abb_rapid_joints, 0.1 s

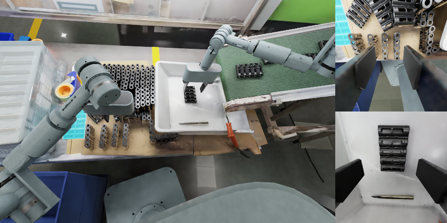R joints -5 48 10 -79 72 78 53, 577 -387 93, -1 2 -100, -26 -97 -1, 87. L joints -140 -107 152 -97 -17 122 -55, 475 25 207, 4 -1 -100, -29 -96 0, 44. Base. Head -21 67. Camera 215 -20 792, 35 -25 -90, -33 -94 13
T_ROB_R: MoveAbsJ [-4.7,48.4,10.1,-79.3,72.4,77.7,52.6], vmax, fine, tool0;
T_ROB_R: g_MoveTo 87.1;
T_ROB_L: MoveAbsJ [-140.3,-107.3,151.6,-96.7,-17.1,121.7,-54.5], vmax, fine, tool0;
T_ROB_L: g_MoveTo 43.9;
Set_base [0.0,0.0,0.0];
Set_head [-20.5,67.0];

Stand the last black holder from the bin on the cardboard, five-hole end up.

T_ROB_R: MoveAbsJ [-6.1,49.2,9.6,-78.1,70.8,76.1,53.2], vmax, fine, tool0;
T_ROB_R: g_MoveTo 87.7;
T_ROB_L: g_MoveTo 44.3;
